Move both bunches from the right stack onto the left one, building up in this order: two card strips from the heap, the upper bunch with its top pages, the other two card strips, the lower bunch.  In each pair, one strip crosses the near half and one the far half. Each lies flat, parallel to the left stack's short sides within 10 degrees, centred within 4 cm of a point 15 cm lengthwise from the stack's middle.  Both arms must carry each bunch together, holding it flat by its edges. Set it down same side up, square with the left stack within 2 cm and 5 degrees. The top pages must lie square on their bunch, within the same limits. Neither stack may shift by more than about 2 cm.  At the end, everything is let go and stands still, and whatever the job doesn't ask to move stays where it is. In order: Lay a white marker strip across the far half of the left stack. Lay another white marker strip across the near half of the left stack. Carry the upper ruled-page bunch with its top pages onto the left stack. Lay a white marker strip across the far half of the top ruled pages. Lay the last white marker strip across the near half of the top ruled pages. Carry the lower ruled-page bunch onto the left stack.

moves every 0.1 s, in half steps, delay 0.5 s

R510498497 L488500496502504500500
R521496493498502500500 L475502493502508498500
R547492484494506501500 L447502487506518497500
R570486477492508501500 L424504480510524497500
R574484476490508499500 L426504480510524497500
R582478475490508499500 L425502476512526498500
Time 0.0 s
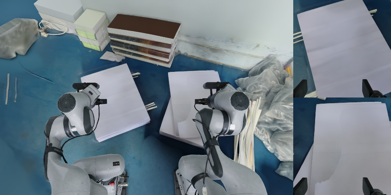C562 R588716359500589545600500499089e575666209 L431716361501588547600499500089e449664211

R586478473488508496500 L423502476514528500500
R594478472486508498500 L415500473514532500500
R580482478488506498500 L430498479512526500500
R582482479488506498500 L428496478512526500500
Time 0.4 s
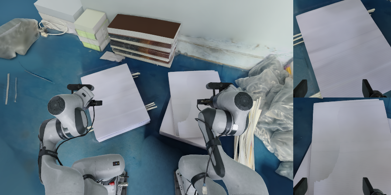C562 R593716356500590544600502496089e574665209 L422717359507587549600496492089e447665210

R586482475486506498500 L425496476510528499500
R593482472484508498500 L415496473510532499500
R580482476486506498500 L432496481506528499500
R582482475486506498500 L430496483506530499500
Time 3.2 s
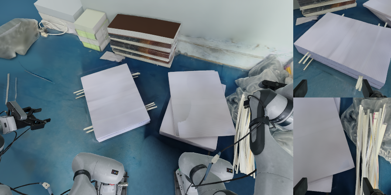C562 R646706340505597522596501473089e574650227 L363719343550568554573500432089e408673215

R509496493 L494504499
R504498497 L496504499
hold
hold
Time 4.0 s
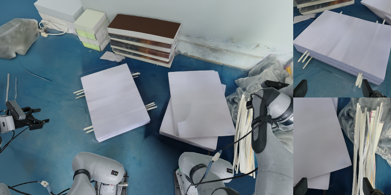C562 R648705339506598520597500474089e574649228 L362720343551569551571500430089e406672216

R507522495
R515550490500502500491
R522574485502502500491
R519568490504502499493
R523576493504502499490
R523582493506502497490
R527588492506502497493
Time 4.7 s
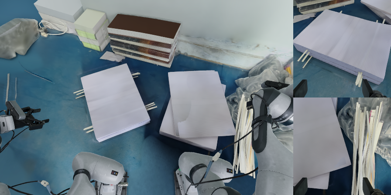C562 R649706338505598519596500474088e574649229 L362720343551570551571500430089e406672217

R530596490506502497491
R530598490506502497491
R528596490506502497493
R527598492506502497491
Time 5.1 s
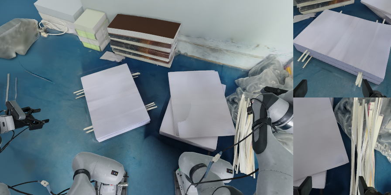C562 R653716335505598518596500472070e574649229 L362720342551570551571500430089e406672217

R527598492504502497491
R527596492504502499494 L504498501
R528596490504502499491
R530596490504502497491
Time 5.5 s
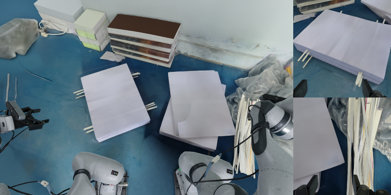C562 R657728332505598518596500471061e575649230 L362720342550570551571500430089e406672217

R529596492506502497492
R527596494506502497491
R525596493504502497491
R522590499504502499493
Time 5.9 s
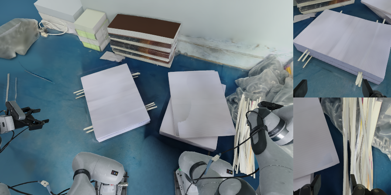C562 R662743328505598518595501470051e578647233 L362720342550570551571500430089e406672217

R515568506
R513558510504502499493
R510550513506502499493
R508546515508502499494
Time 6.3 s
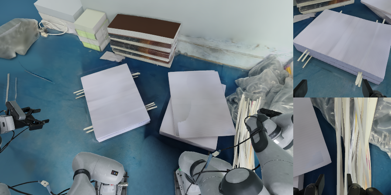C562 R668757324506598519595500469034e581644239 L362720342551570551571499430089e406672217

R504542515508502499500
R502536514508502499500
R498530516508502499500
R498528516508502501500
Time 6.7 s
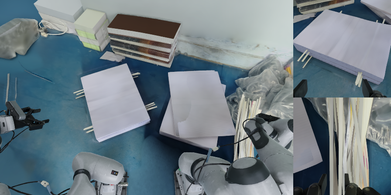C562 R671766322507598518595499469027e586642245 L362720342551570551571500430089e406672216

R496526516508502501500
R498524516508502501500
R498522516506502499500
R498516518506504499500
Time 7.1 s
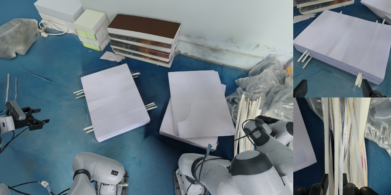C562 R673771320507598518595499469027e589642250 L362719342551569551571500430089e406672216

R495512520506504499500
R495508520508502499500
R493506519508502499500
R493504519508502499500
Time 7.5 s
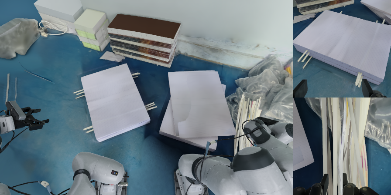C562 R673774320506598518595500469027e591641252 L362719342551569551571500430089e406672216

R493504519508502499500
R492504517506502499500
R490506511
R493504505
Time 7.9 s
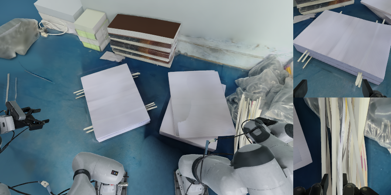C562 R674775320507598517595499469027e591641254 L362719342551569551571500430089e406672216

R496502501
hold
hold
hold
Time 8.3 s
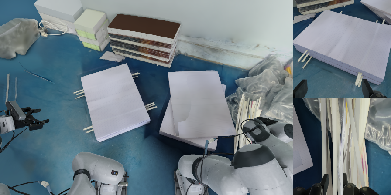C562 R673775322508598520595499468027e592641254 L362719342551569551571500430089e406672216

R504512501
R506526499
R505548505
R505560509
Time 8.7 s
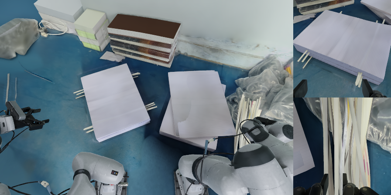C562 R673775322508598521595499468027e592641254 L362719342551569551571500430089e406672216

R507558509
R509550509492498497500
R511538508492498497500
R513528508494498497500
R513520508
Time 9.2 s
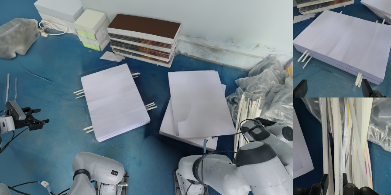C562 R673780323506597524594502466027e595642258 L362719342551569551571500430089e406672216

R513514510
R511510510
R511510510
R509512511
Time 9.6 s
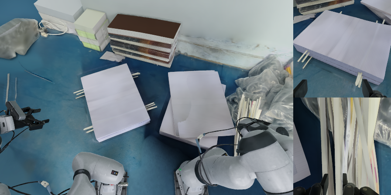C562 R672787325507597522594501467027e600642265 L362719342551569551571500430089e406672216

R508514513
R506510515
R506506515
R506502513
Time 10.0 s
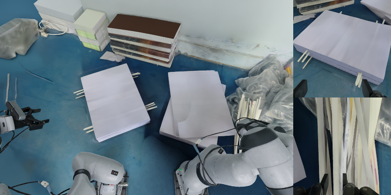C562 R673791324507598520594500467027e603643268 L362719342551569551571500430089e406672216

R508500513
R508498513
R508498513
R505498511
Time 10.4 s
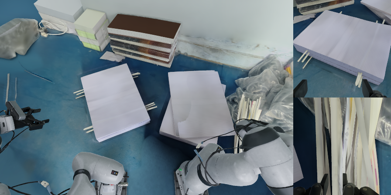C562 R673792324508598519594499467027e605643268 L362719342551569551571500430089e406672216

R503500506
hold
hold
hold
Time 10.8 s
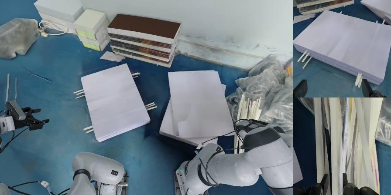C562 R674792325508598520594499467027e606644268 L362719342551569551571500430089e406672216

hold
hold
hold
hold
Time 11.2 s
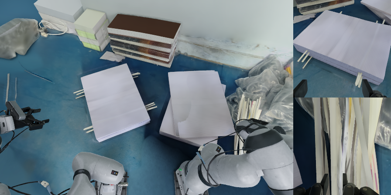C562 R674792326508597521594500467027e607644267 L362719342551569551571500430089e406672216

hold
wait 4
R500500498
R500502500
R500508500
